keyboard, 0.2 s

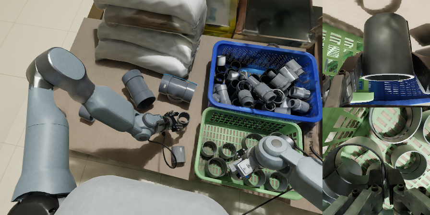R 325 885 88, -1 100 0, -49 0 87, 6. L 107 941 305, 62 71 33, -48 1 88, 59. Camera 1026, 0 93 37, 100 0 0

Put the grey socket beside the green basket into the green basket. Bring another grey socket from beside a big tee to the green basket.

R> x6 L> d1 f1 s1 x11
